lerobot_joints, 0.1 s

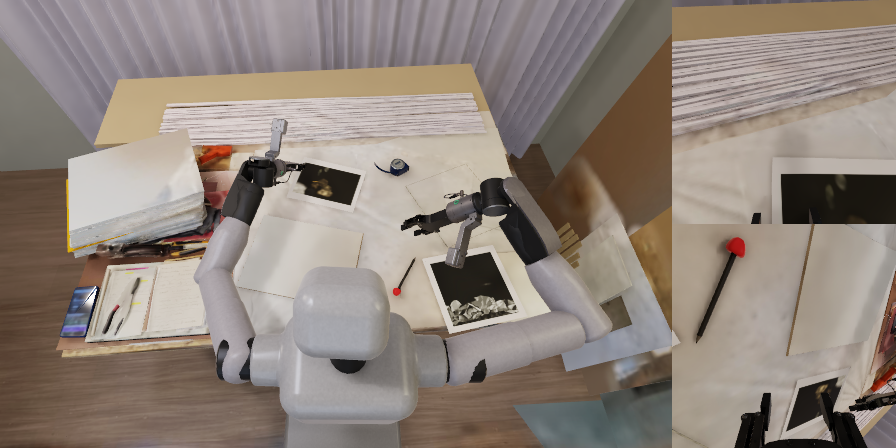R joints 87 76 -73 -105 13 -57 68, 381 -189 175, 14 61 -78, 0 79 61, 47. L joints -63 27 46 -61 -68 55 9, 706 176 71, 67 -28 -69, -27 -95 12, 47. Camera -149 19 1083, 52 1 -86, 1 -100 -1
{"right_j1.pos": 86.8, "right_j2.pos": 75.8, "right_j3.pos": -73.0, "right_j4.pos": -104.6, "right_j5.pos": 13.2, "right_j6.pos": -56.6, "right_j7.pos": 68.4, "right_grip.pos": 66, "left_j1.pos": -63.1, "left_j2.pos": 26.9, "left_j3.pos": 46.0, "left_j4.pos": -61.0, "left_j5.pos": -67.6, "left_j6.pos": 55.1, "left_j7.pos": 9.2, "left_grip.pos": 67}

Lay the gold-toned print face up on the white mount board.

{"right_j1.pos": 86.8, "right_j2.pos": 75.7, "right_j3.pos": -73.0, "right_j4.pos": -104.5, "right_j5.pos": 13.3, "right_j6.pos": -56.6, "right_j7.pos": 68.5, "right_grip.pos": 66, "left_j1.pos": -63.1, "left_j2.pos": 26.9, "left_j3.pos": 46.0, "left_j4.pos": -61.0, "left_j5.pos": -67.6, "left_j6.pos": 55.1, "left_j7.pos": 9.2, "left_grip.pos": 67}
